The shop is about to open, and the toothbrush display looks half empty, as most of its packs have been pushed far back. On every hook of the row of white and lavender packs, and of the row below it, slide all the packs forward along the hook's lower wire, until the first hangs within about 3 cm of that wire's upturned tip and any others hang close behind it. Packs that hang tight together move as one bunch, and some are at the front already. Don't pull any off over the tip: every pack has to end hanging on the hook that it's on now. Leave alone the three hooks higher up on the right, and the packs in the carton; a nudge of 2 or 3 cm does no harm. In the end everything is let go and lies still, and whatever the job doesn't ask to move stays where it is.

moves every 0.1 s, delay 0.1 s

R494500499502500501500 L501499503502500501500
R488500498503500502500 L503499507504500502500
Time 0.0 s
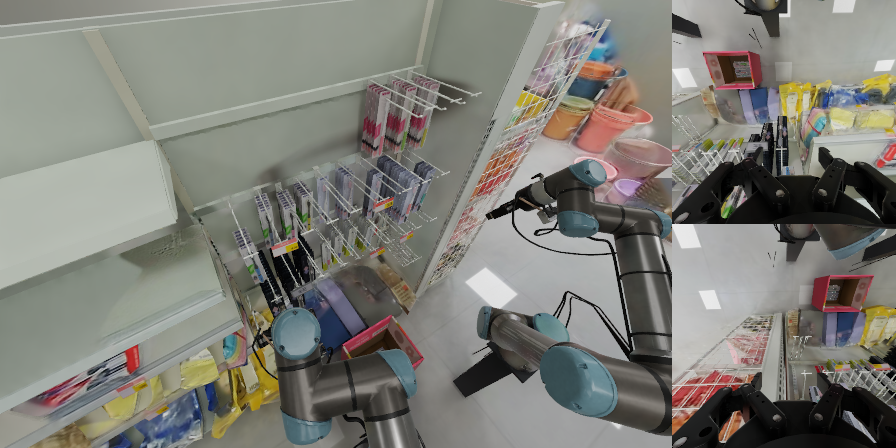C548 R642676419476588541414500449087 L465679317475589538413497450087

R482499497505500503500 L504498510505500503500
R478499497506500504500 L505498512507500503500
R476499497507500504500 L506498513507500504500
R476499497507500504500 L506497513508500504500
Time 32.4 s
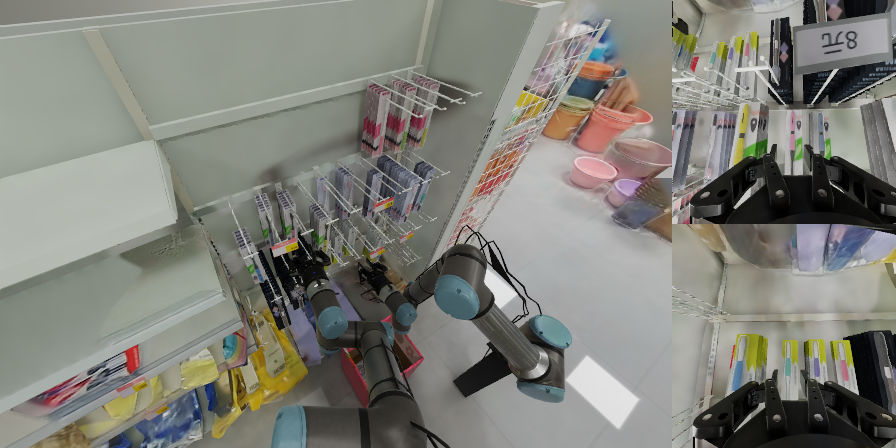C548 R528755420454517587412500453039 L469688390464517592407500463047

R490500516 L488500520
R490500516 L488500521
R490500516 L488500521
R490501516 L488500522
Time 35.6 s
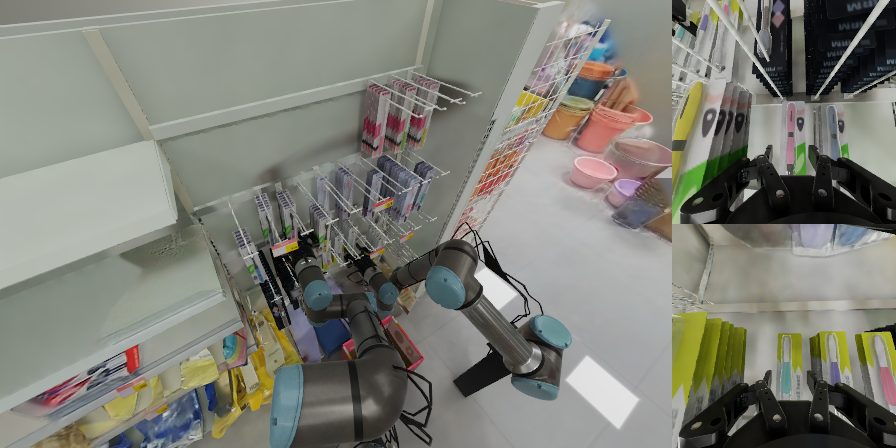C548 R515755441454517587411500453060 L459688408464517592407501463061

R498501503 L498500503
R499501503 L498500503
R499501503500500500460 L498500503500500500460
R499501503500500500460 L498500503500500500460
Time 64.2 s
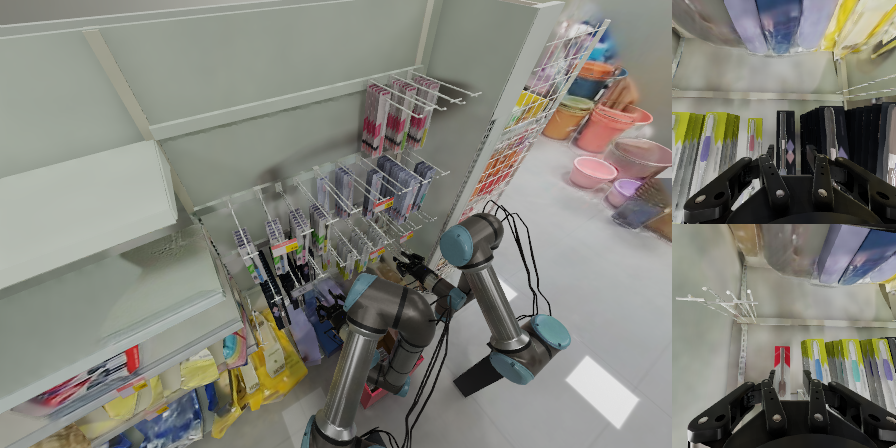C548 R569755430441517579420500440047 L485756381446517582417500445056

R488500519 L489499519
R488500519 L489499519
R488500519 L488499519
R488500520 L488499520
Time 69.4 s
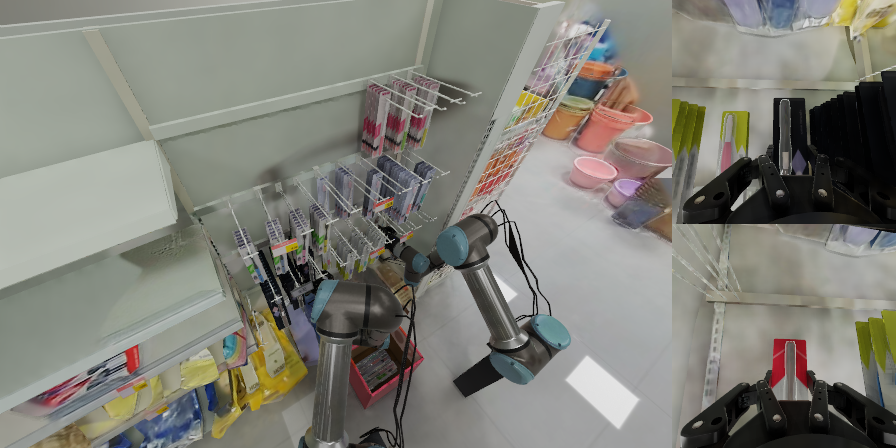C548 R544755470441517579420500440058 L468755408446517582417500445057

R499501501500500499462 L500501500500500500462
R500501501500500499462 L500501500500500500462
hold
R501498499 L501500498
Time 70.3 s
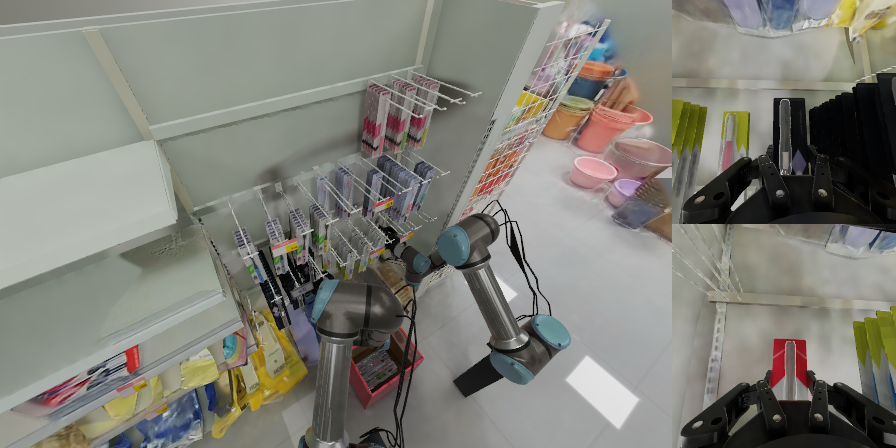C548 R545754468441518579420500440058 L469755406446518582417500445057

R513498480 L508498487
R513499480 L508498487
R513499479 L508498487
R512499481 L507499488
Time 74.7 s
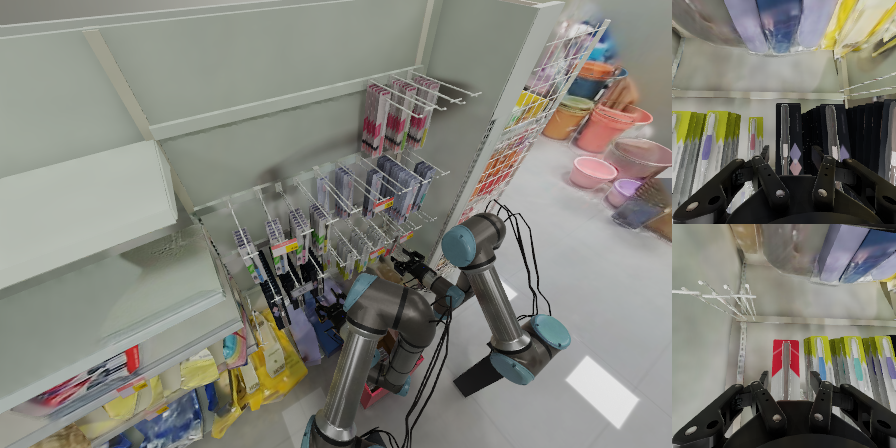C548 R569753430441517579420500440063 L487755381447517583416500446060

R504481485500501500490 L522499510500504500460
R504480485 L522498511500504500473
R504481485 L523498512500505500486
R504481485 L522498512500505500486
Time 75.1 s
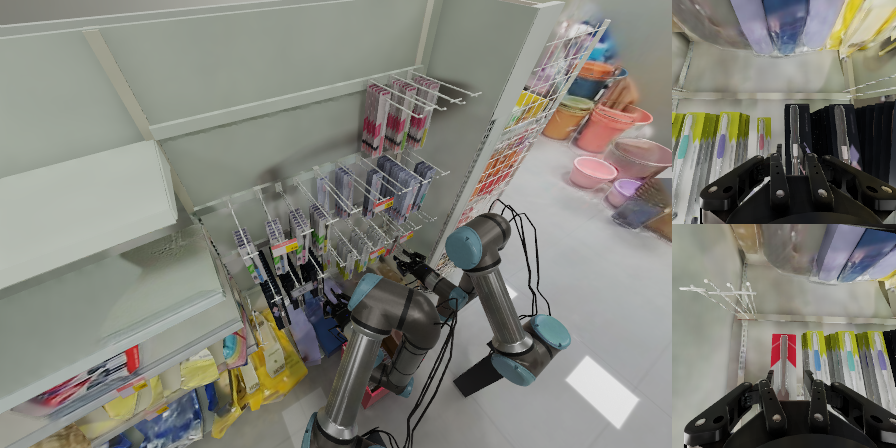C548 R570749426442517580419500441053 L492755383449517584414500449024

R504481486 L523498512500505500492
R503480487500501500500 L523498512500505499500
R503479487 L523497512500505499500
R502479488 L523497512500505499500
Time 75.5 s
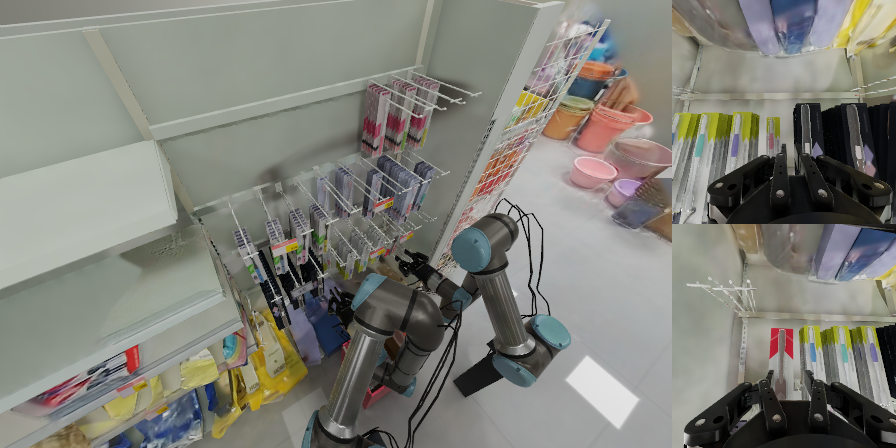C548 R570744423442518580419500441053 L497754385453517586412499452017

R502479488 L523497513500505500500
R502479488500501500500 L523498513500505500500
R502479488 L523498513500505500500
R502479488 L523498512500504500500
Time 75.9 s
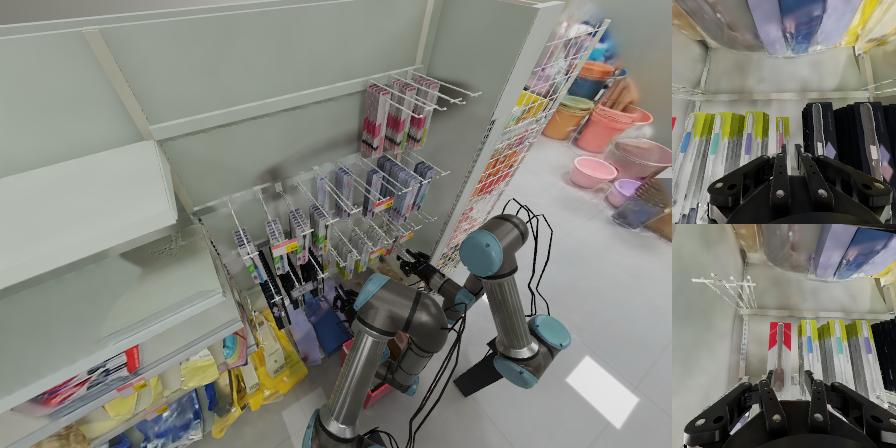C548 R571739420443518580419501442053 L503754388457518588410500456017

R501478488500501501500 L518498509501503500500
R501477489 L512498507
R500477490 L507498504
R500476490500501500500 L503499503
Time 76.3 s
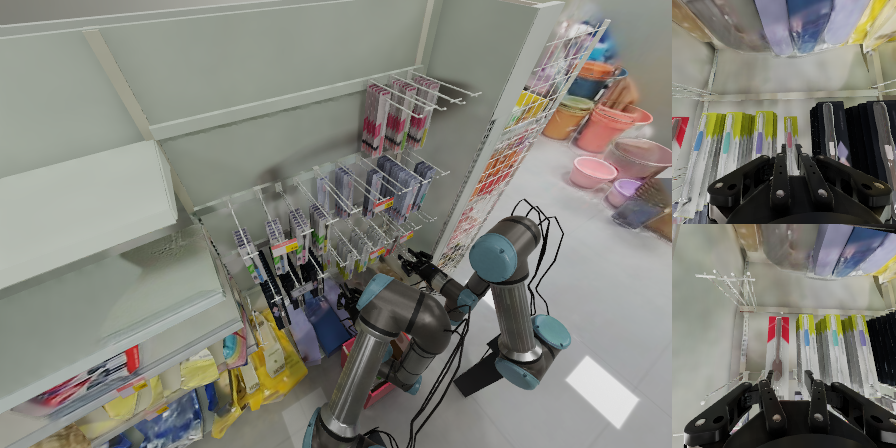C548 R571734418443517581418500443053 L507754390459517589409500458017

R500476491 L502499502
R500476491 L501500501
R500476491500502500500
R500479492
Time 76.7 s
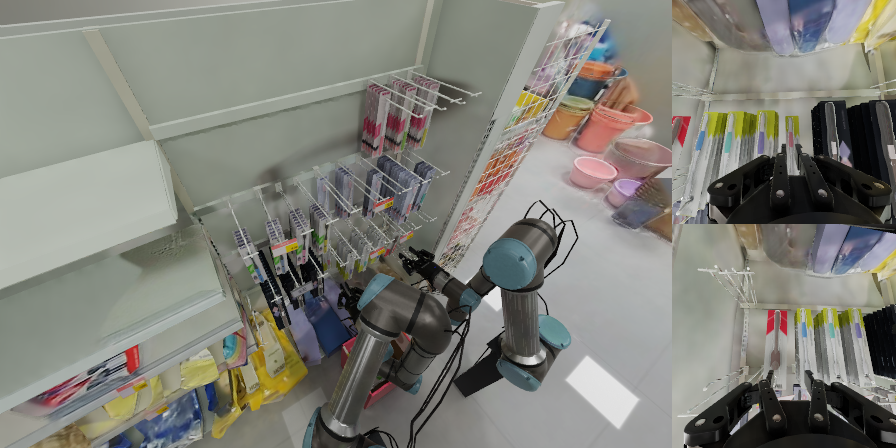C548 R571729416444517581418500443053 L507754390459517590409500458017

R499479493
R498478494
R497477495
R496475496
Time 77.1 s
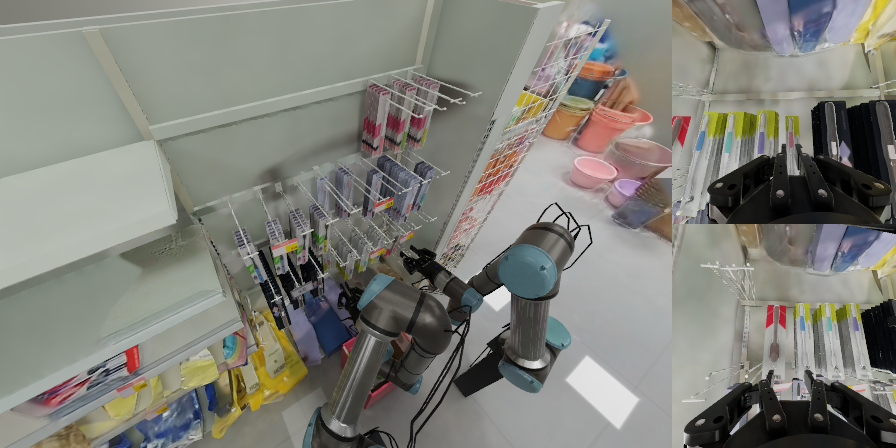C548 R570724414445518582417500444053 L507754390459517590409500458017

R496474496
R496474497500501500500
R496474497
R497478497
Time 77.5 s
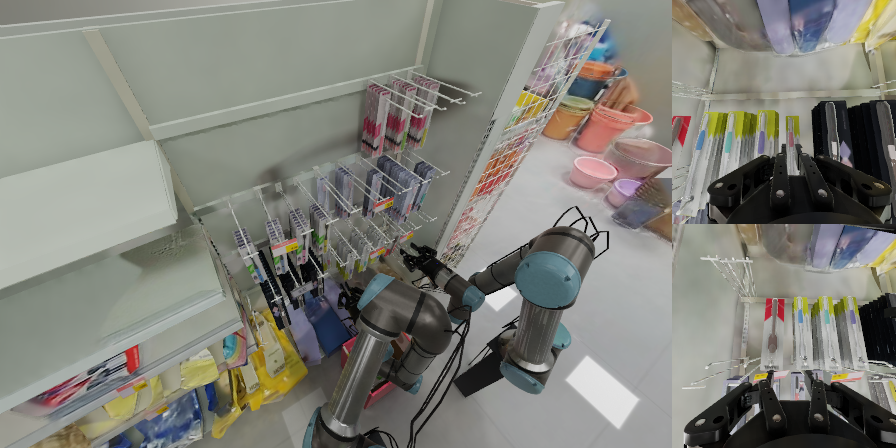C548 R569718413445518582417500444053 L507754390459517590409500458017

R496478498
R495478499500501501500
R494477500
R494476501
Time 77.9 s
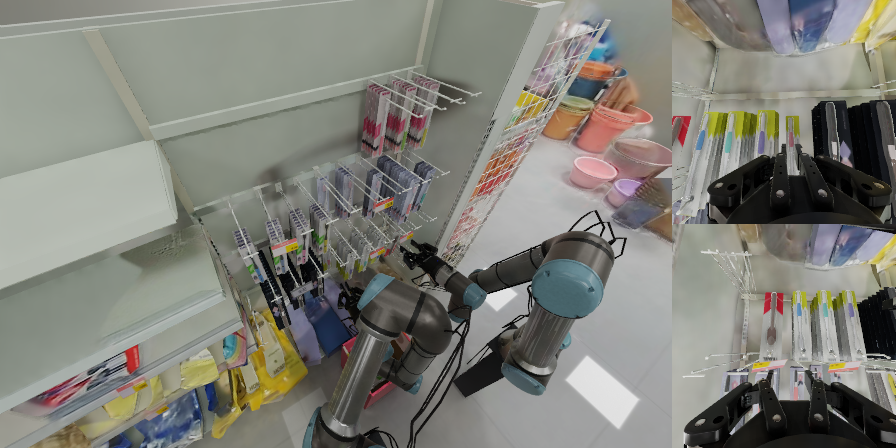C548 R568713413446518582416500445053 L507754390459517590409500458017

R493475502
R493475502500501500500
R493474502
R494478501
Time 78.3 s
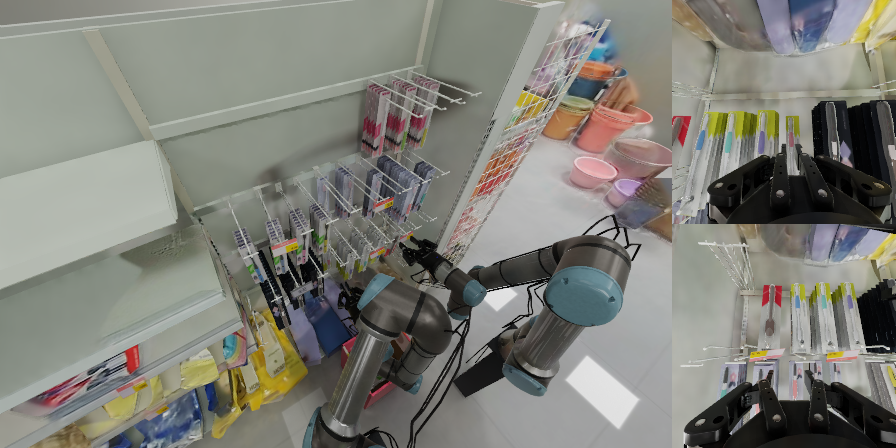C548 R566707413446518583416500446053 L507754390459517590409500458017

R494478502
R493478503500501500500
R492478505
R492477506500502501500
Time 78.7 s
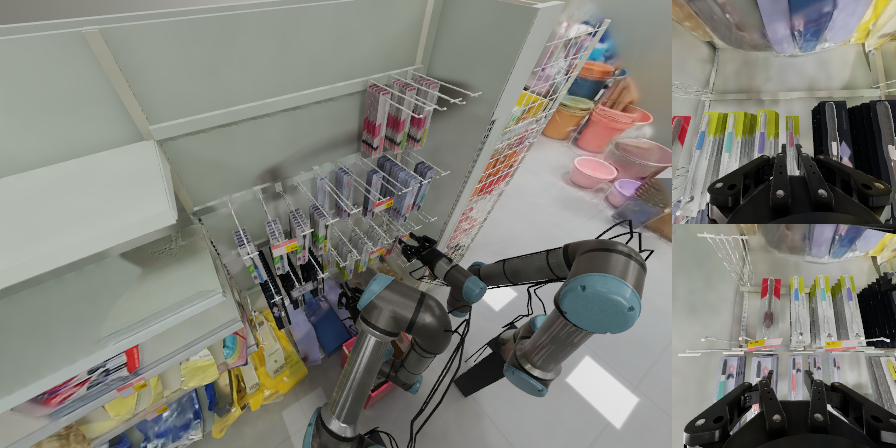C548 R565702414447518583416500446053 L507754390459517590409500458017

R491477506
R491477506
R491477506
R492479505
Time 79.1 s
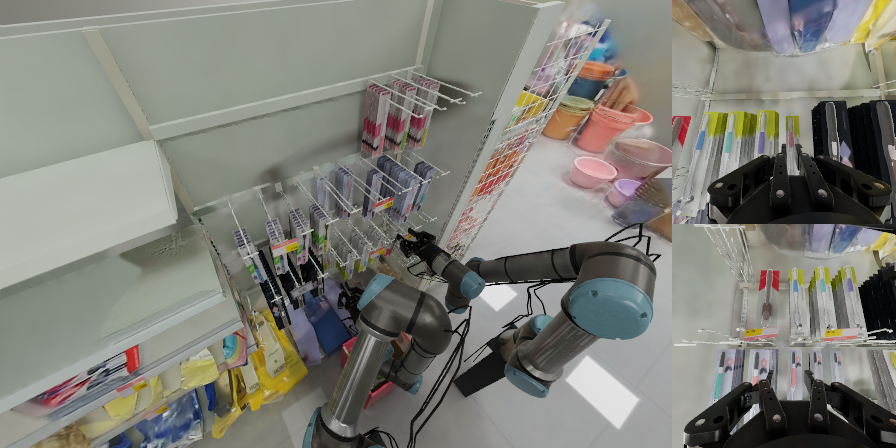C548 R562697416448518584415500447053 L507754390459517590409500458017

R493480505
R494482505
R494483504
R495485504500501500500
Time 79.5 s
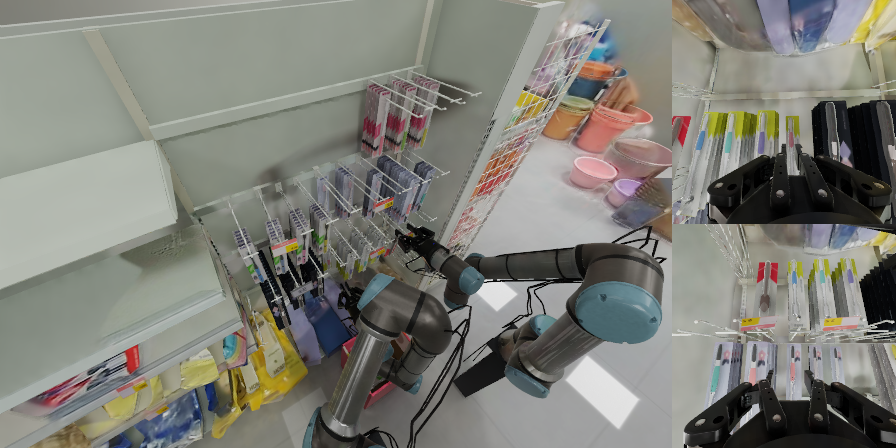C548 R561693417448518584415500447053 L507754390459517590409500458017

R495486504
R496487503
R496488503
R496489502
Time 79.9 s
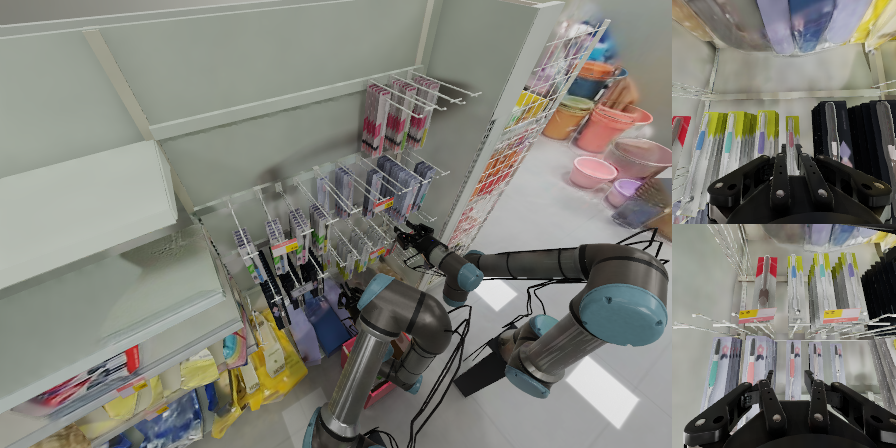C548 R559690418449518584415500448053 L507754390459517590409500458017

R497490502
R497491502
R498491502
R498492502
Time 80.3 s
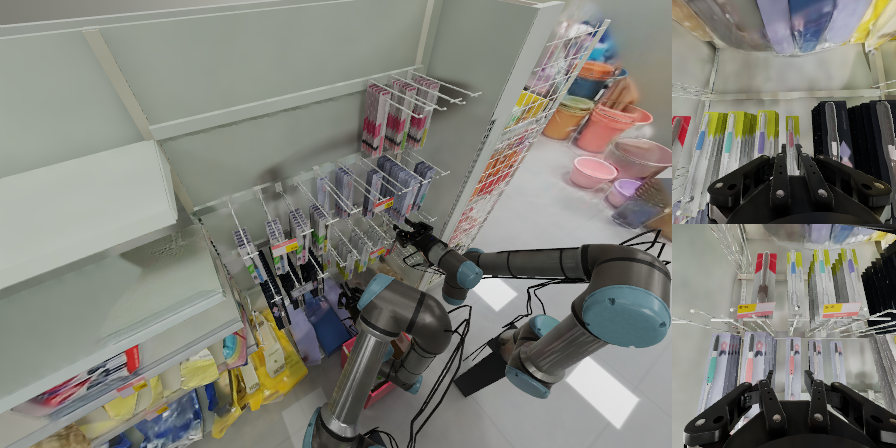C548 R558688419449518584415500448053 L507754390459517590409500458017

R498493501
R498493501
R498494501
R499494501
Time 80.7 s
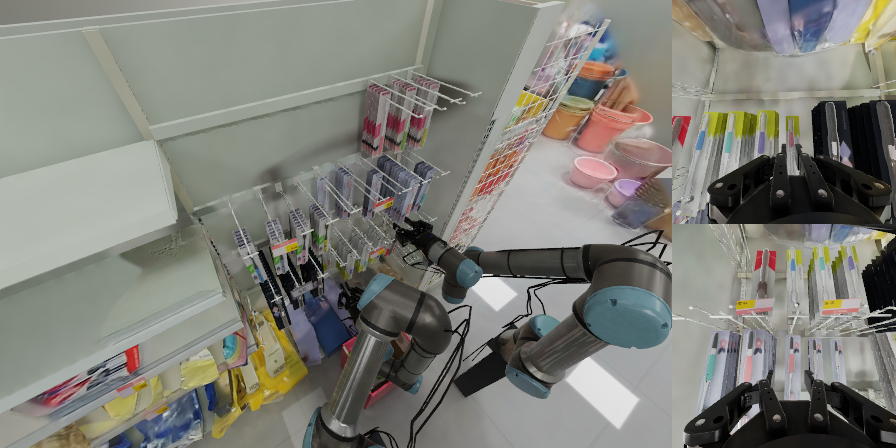C548 R558687419449518584415500448053 L507754390459517590409500458017

R499494501
R499495501
R499495501500501500500
R499495501
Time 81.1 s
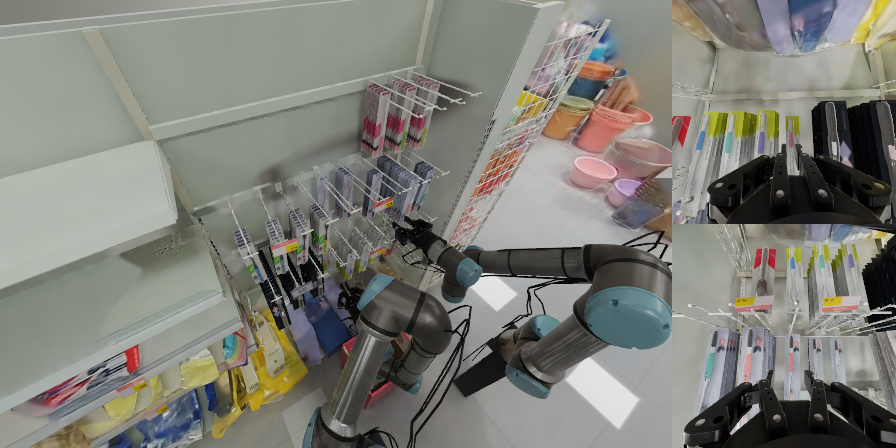C548 R557686419449518584414500448053 L507754390459517590409500458017

R499495501
R499495501
R499494501
R499494501
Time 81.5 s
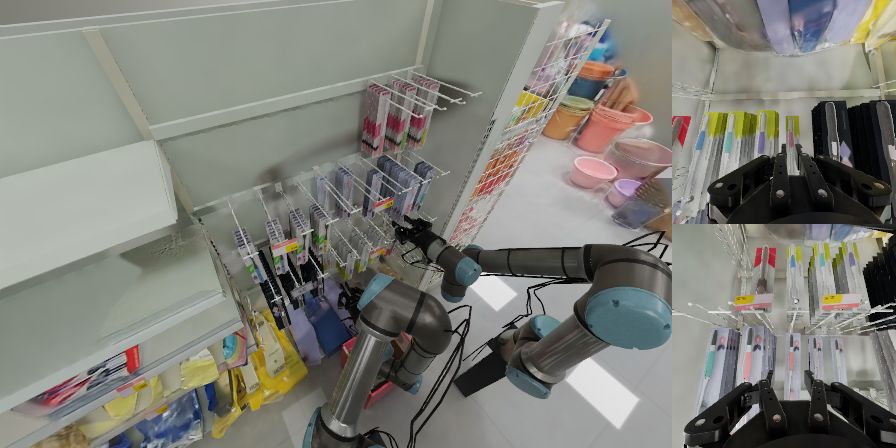C548 R557685420450518585414500449053 L507754390459517590409500458017

R499495500
R500496500
R500497500
R500498500
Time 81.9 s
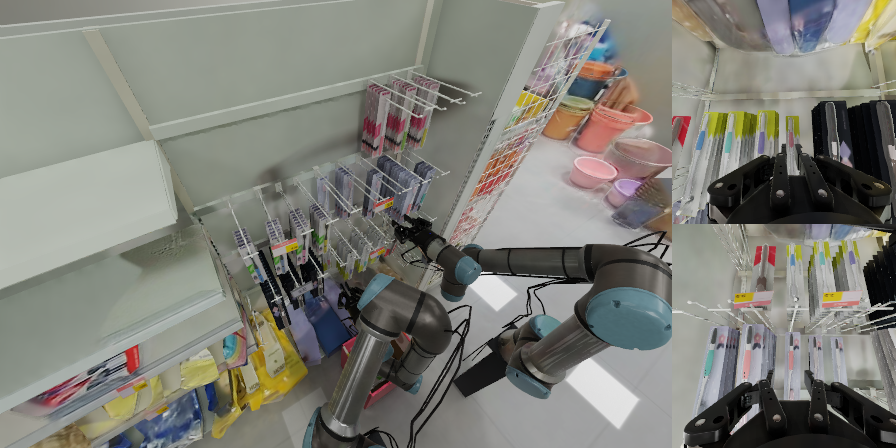C548 R557684420450518585414500449053 L507754390459517590409500458017

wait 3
R497499504 L497500505
R493499509 L494500510
R490499514 L491500515
R488500517 L489500518
R486500519 L488500520
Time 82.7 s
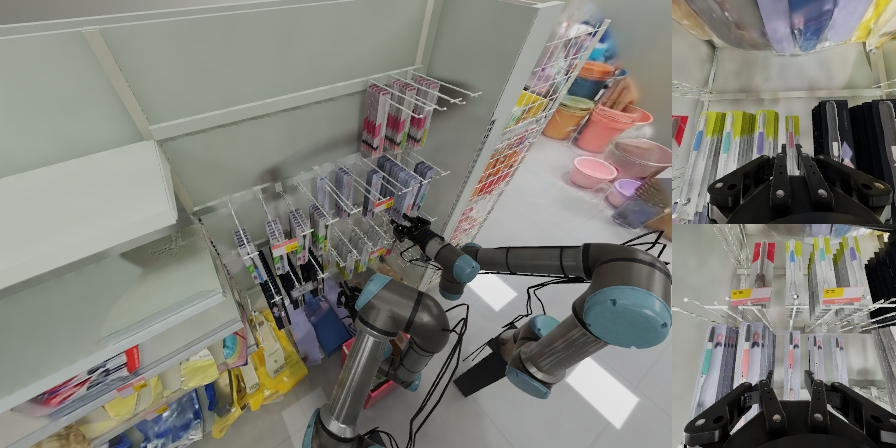C548 R555684422450518585414500449053 L506754393459517590409500458017

R486500520 L488500521
R489500515 L491500516
R489501516 L491500516
R488501516 L490500516
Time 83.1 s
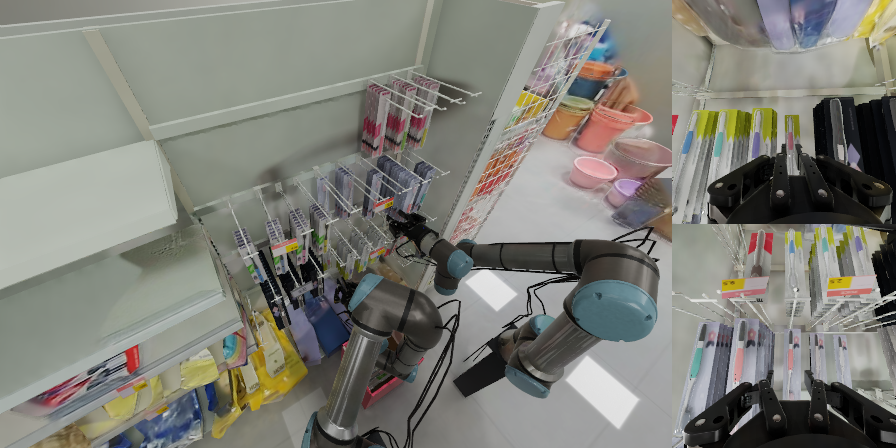C548 R552684426450518585414500449053 L503754397459517590409500458017

R487501518 L489500518
R486501519 L488500520
R486500520 L488500521
R486500520 L488500521
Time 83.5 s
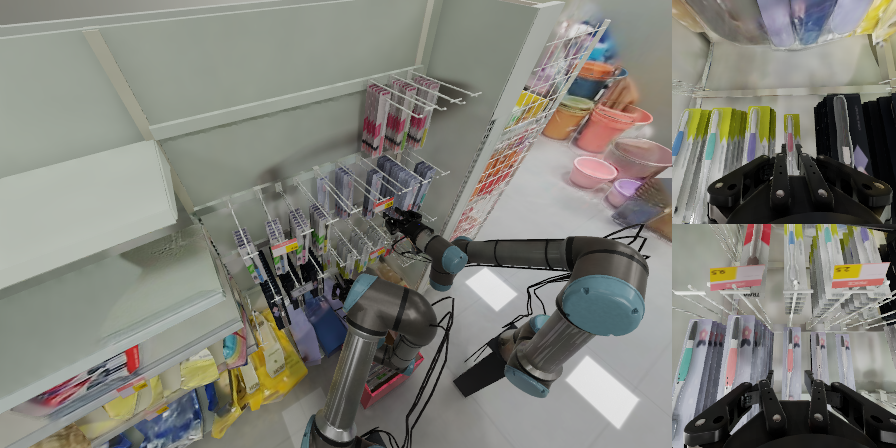C548 R549684430450518585414500449053 L500753401459517590409500458017

R489500515 L490500516
R489501515 L490501516
R488501516 L490501516
R487501517 L489502518
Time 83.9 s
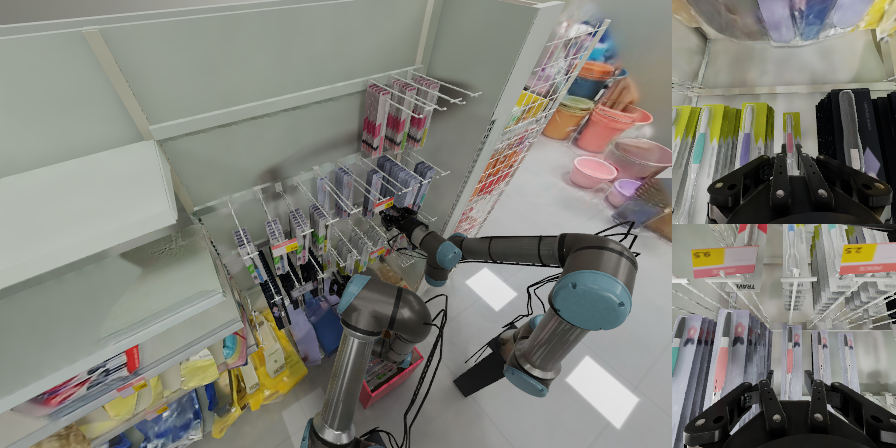C548 R546684434450518585414500449053 L498753406459517590409500458017

R487501518 L489502519
R487501518 L489502518
R488501517 L490502517
R489501516 L490502516
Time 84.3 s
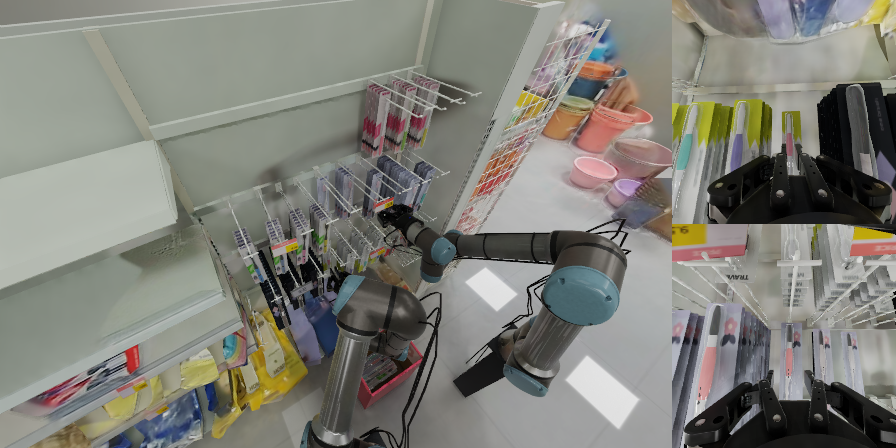C548 R542684438450518585414500449053 L495753410459517590409500458017

R492500512 L493502512
R494500508500500500512 L495502508499500500540
R497500505500500500512 L497501505499500500540
R498501503500500500512 L498501503499500500540
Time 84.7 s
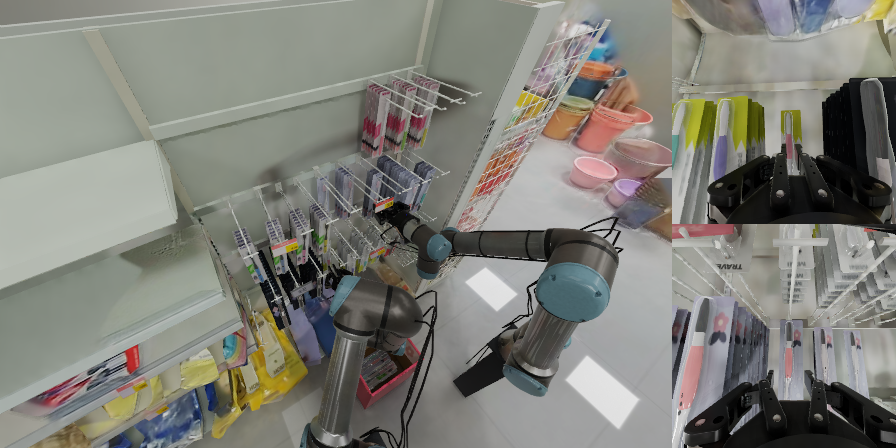C548 R540684441450518585414500449053 L493753412459517590409500458017

R499501502500500500512 L499501502499500500540
R500501501500500500507 L500500501500500500533
L500500501500500500517
hold
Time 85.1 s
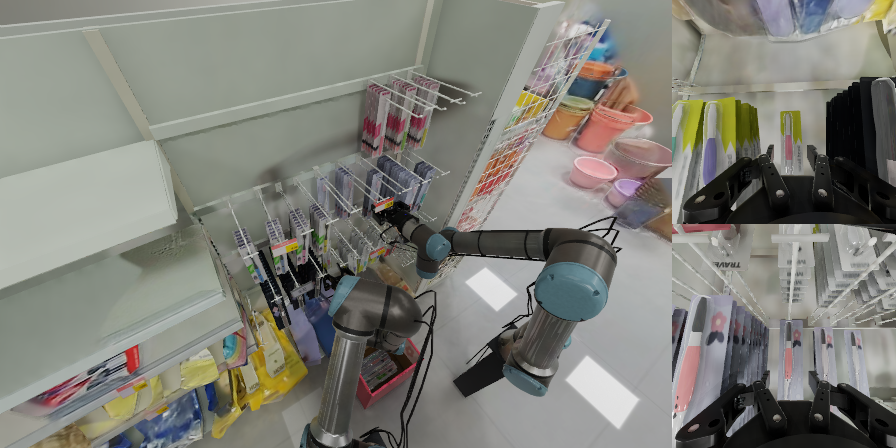C548 R540684441450518585414500449065 L493754413459517589409500458056

hold
hold
hold
hold
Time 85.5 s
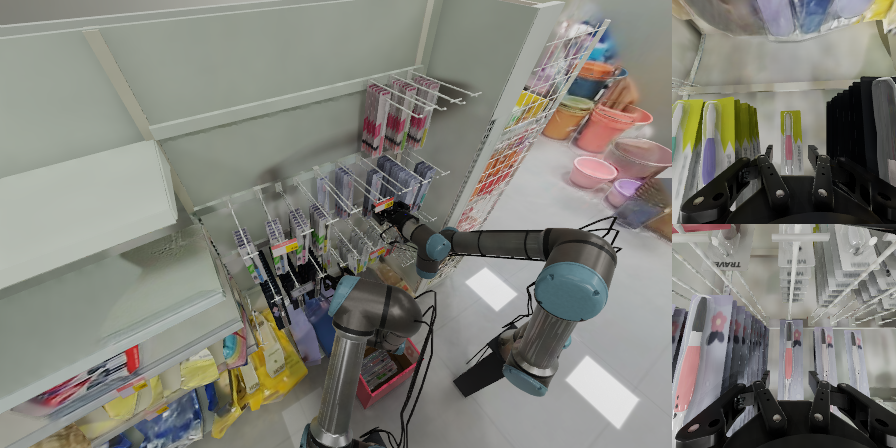C548 R540684441450518585414500449065 L493754413459517590409500458060

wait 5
R498500503 L498501502
R496500505 L497500505
R494500508 L495500507
R493498509 L495500509
R493498509 L495500509
R494498508 L495500509
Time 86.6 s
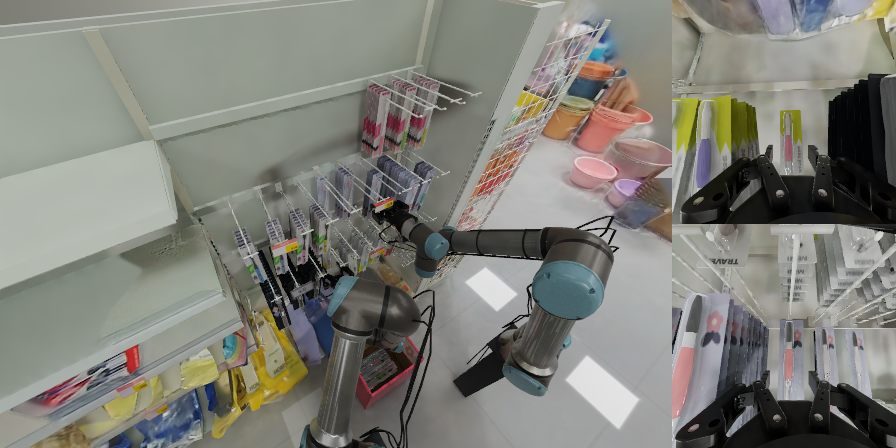C548 R539684443450518585414500449065 L492754415459517590409500458060

R494499508 L495500508
R495499507 L496500507
R495499507 L496500506
R496499506 L497500506
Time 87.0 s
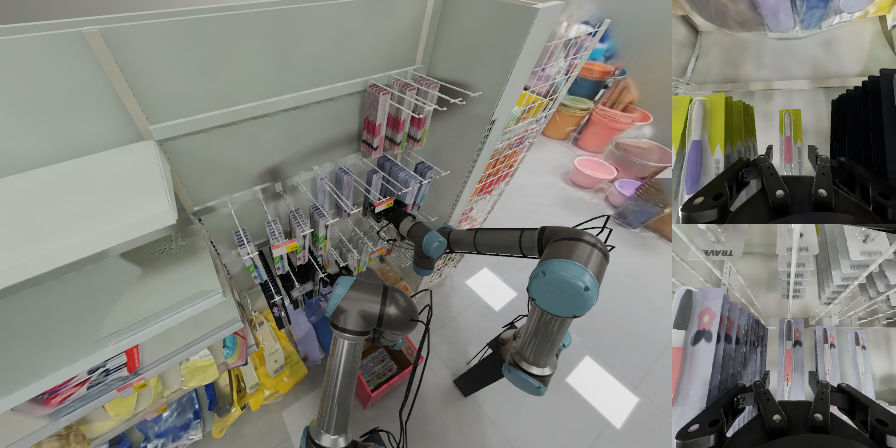C548 R538684445450518585414500449065 L491754417459517590409500458060

R496498505 L497500505
R496498505 L497500505
R497498504 L497500504
R497498504 L498500504
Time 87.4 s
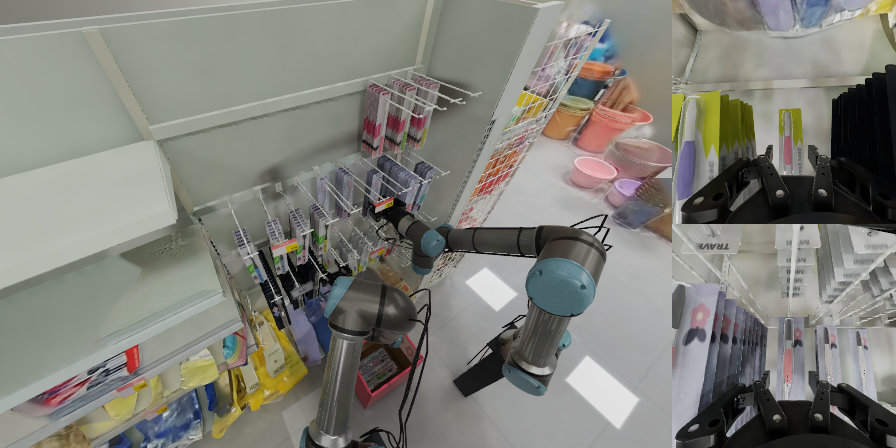C548 R537684446450518585414500449065 L490754418459517590409500458060

R497499504 L498500504
R497499504 L498500504
R497499504 L498500504
R497499504 L498500504
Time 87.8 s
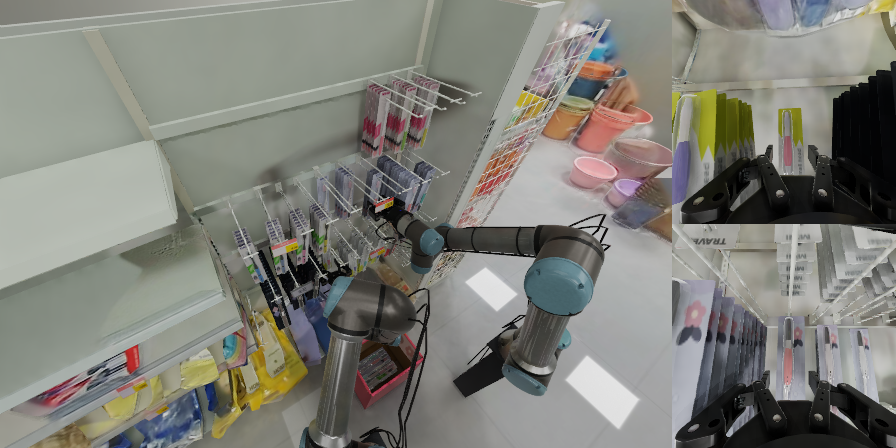C548 R536684446450518585414500449065 L490754419459517590409500458060

R497498504 L498500504
R497498504 L498500503
R497498504500500500460 L498500503500500500460
R497499504500500500460 L498500503500500500460
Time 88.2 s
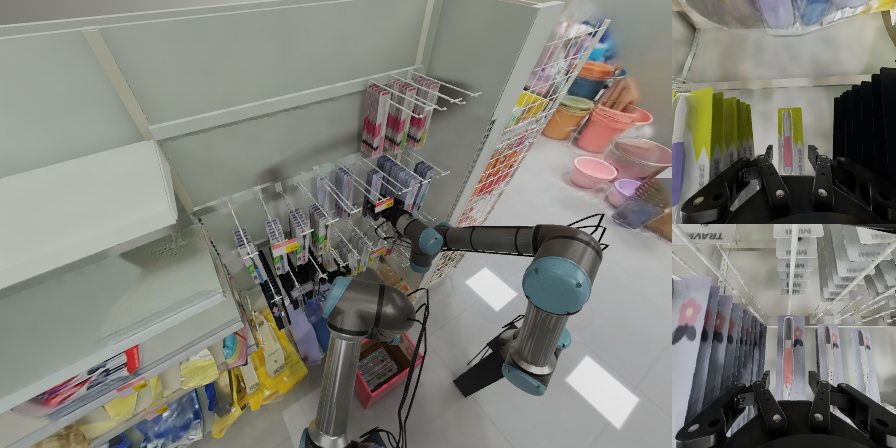C548 R536684447450518585414500449065 L489754420459517590409500458060

R498499503500500500460 L498500503500500500460
R499499502 L499500502
R499499501500500500462 L499500501500500500471
R499498501500500500471 L500500501500500500474
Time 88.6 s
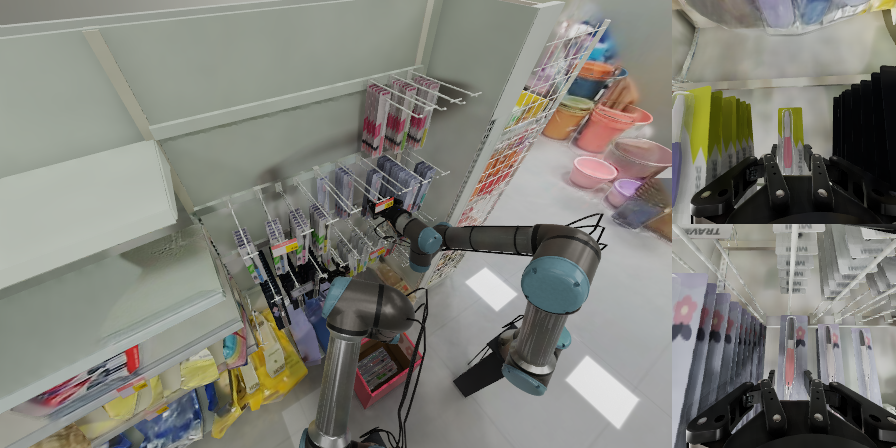C548 R535684448450518585414500449049 L489754420459517590409500458045

R499498501500500500471 L500500500500500500475
R499498501500500500471 L500500500500500500475
R500498501
hold
R501497499 L501498498
R502495497 L502496497
R506495492 L505496492
R509495487 L508496487
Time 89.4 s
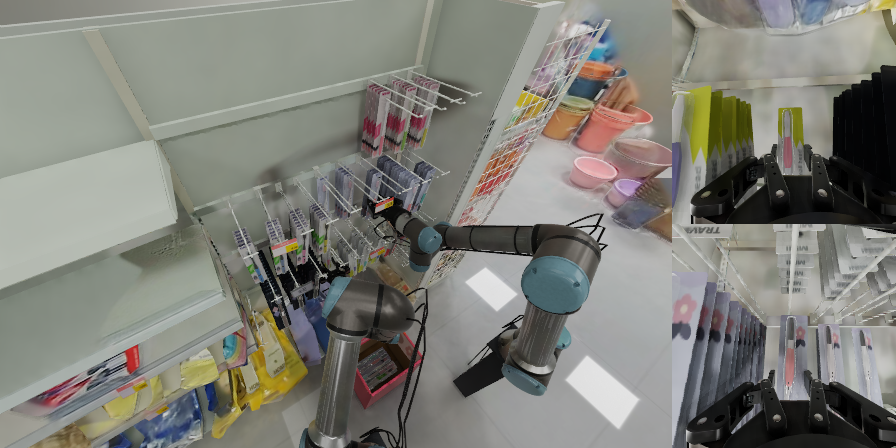C548 R536684448450518585414500449049 L489754420459517589409500458045

R512497483 L511497484
R513497481 L512497481
R514497479 L513498480
R515498479 L513498480
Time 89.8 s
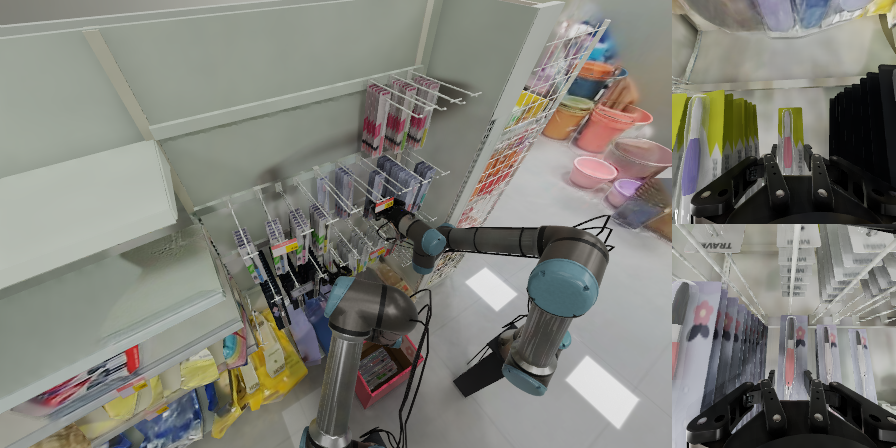C548 R538683444450518585414500449049 L491753416459517589409500458045

R515498479 L513498479
R514498480 L512498481
R514498480 L511498481
R514498480 L512498481
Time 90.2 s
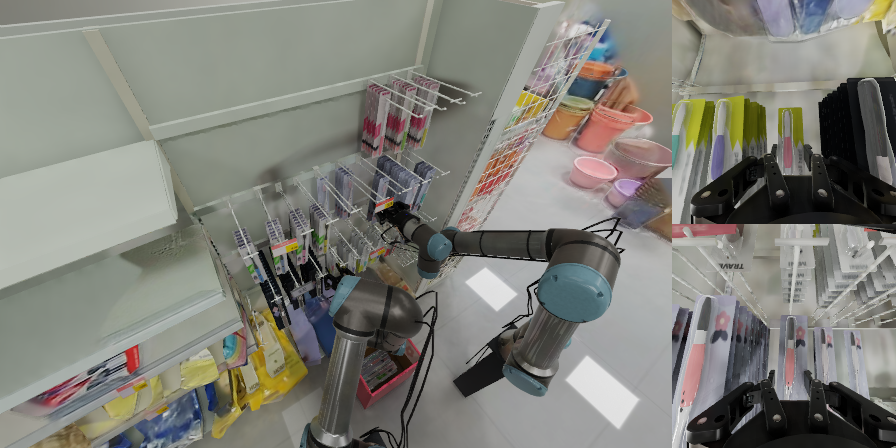C548 R542683439450518585414500449049 L494753411459517589409500458045

R514498480 L512498480
R514498479 L512498480
R514498479 L512498479
R515498479 L513498479
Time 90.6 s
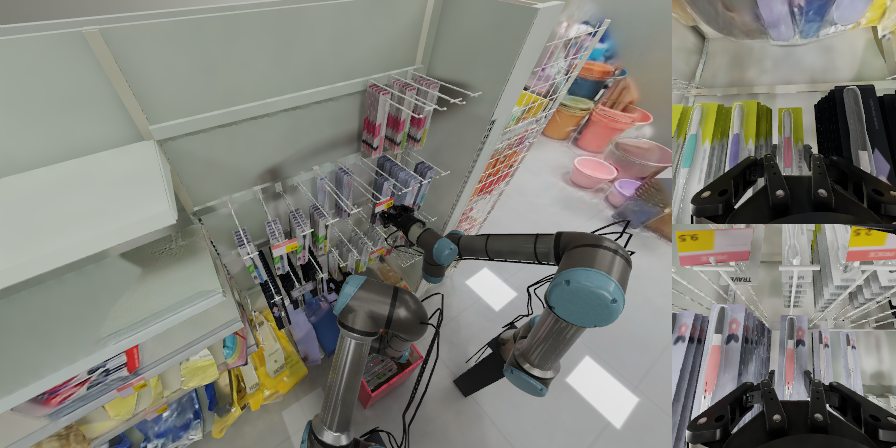C548 R545683435450518585414500449049 L497753406459517589409500458045

R515498479 L513498479
R514499481 L512498481
R510499486501500501514 L509498486500500500514
R507499490501500501514 L506498491500500500513
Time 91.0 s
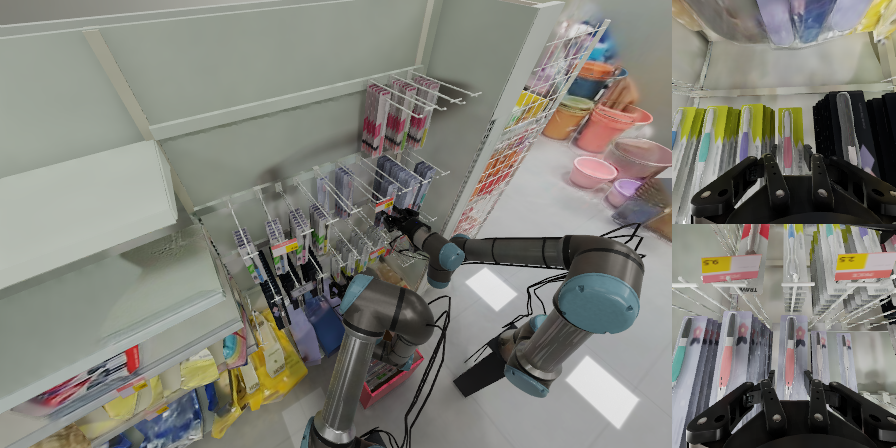C548 R548683430450518585414500449049 L500753402459517589409500458045

R504498494501500501514 L503498495500500500513
R502498496500500501514 L501498498500500500513
R501498498500500500514 L501498499500500500512
R501499498
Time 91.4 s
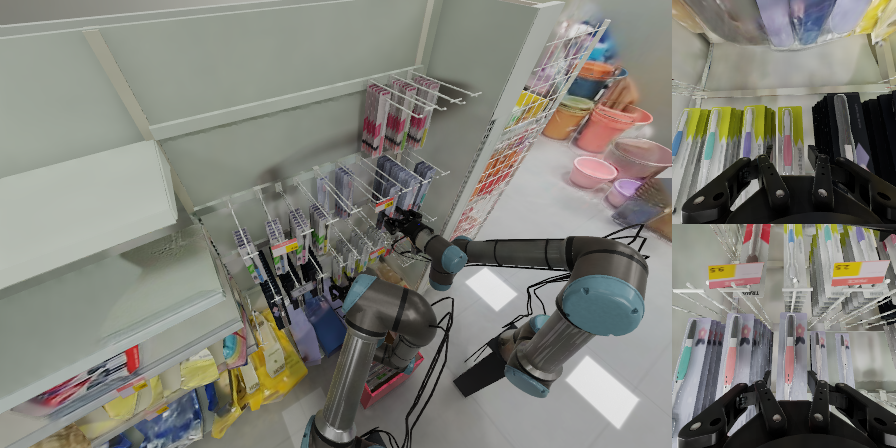C548 R549683429450517585414500449063 L501753401459518589409499458058

hold
hold
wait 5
R503499495 L503500495
R506500490 L506501489
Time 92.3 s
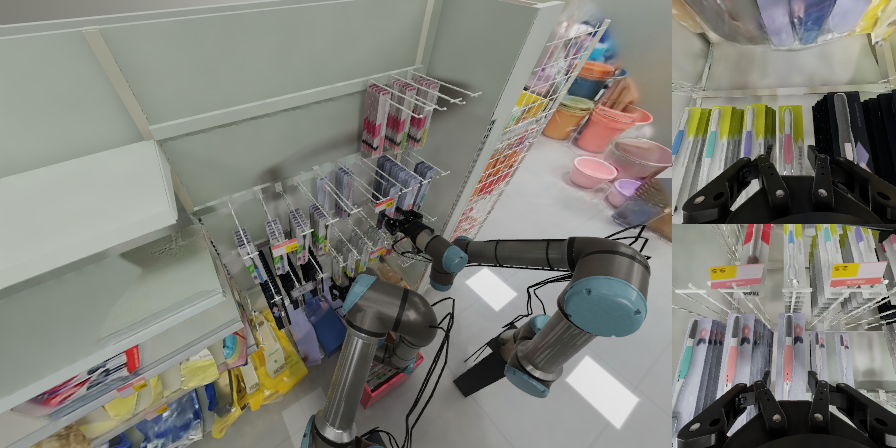C548 R549683428450518585414500449063 L501752400459518589409499458058

R508500486 L508500485
R510500483 L510500481
R511500481 L511500480
R512499480 L512500479
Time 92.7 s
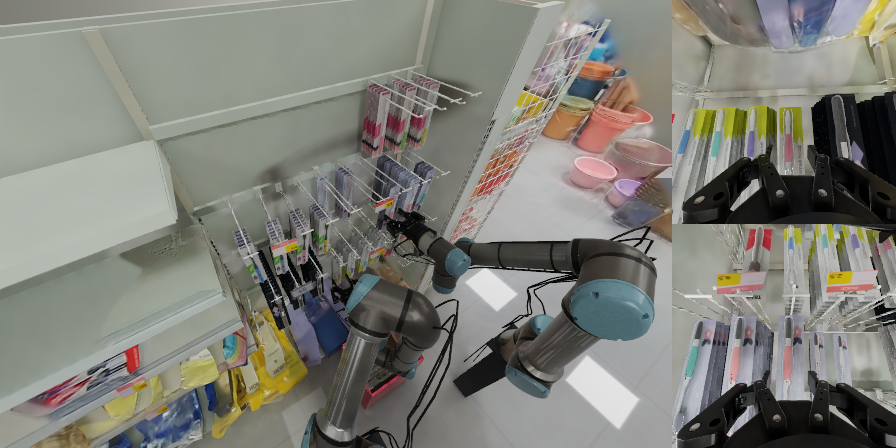C548 R552683425450518585414500449063 L503753397459518589409499458058

R512499480 L511500480
R515499487500500501525 L511495482
R517500493500500501525 L510490485501499500500
R520500499500500501525 L509485487
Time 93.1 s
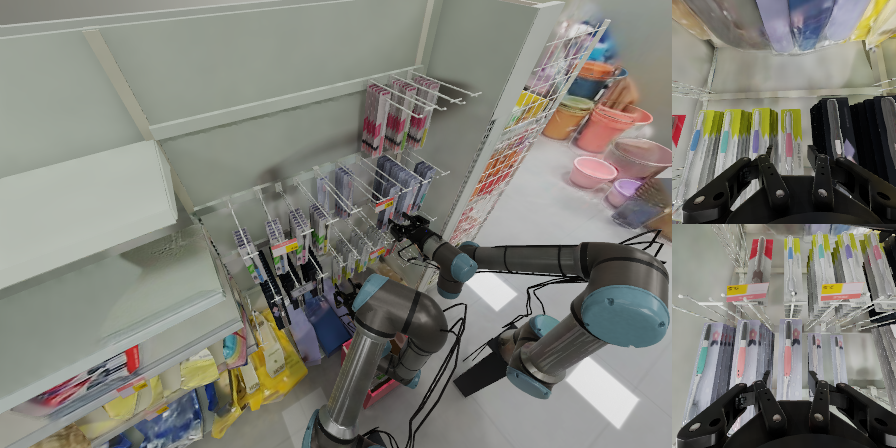C548 R555683421450518585414500449066 L506752392459518589409499458058

R522500503500500500525 L508481489501498499500
R523500505500500500517 L508480489
R523500506 L508480490500497500500
R523500507 L508479490
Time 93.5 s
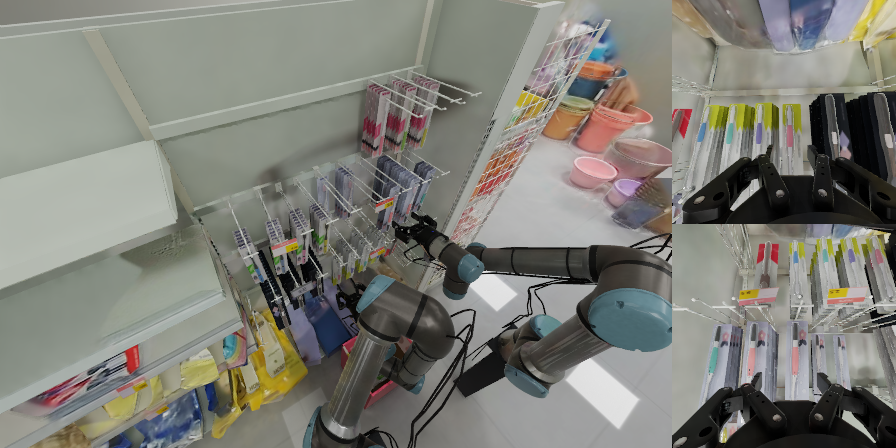C548 R560683421450518585414500449087 L508748389458517589410500457058

R519500506 L507484492
R519500506 L507483493500498500500
R519500505 L506483493
R520499506 L507481493500498500500
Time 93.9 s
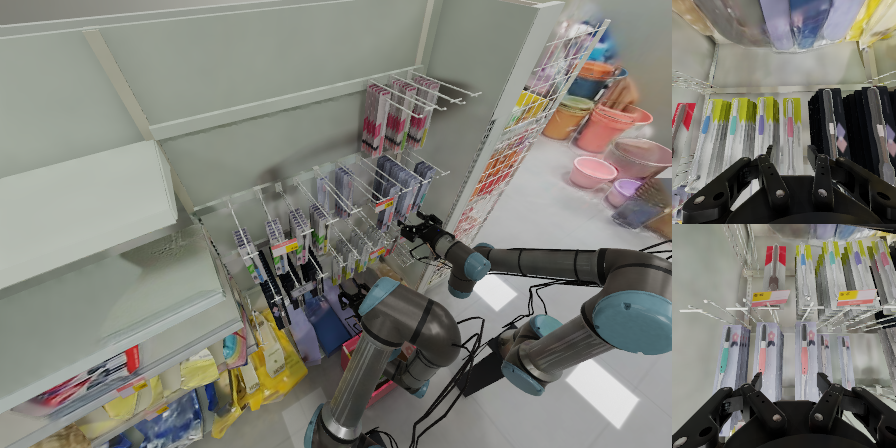C548 R565683423450518585414500449087 L510743387456517588411500455058

R522499506 L507480492
R522499506 L507479492500497500500
R523500506 L507478492
R523500507 L507478492
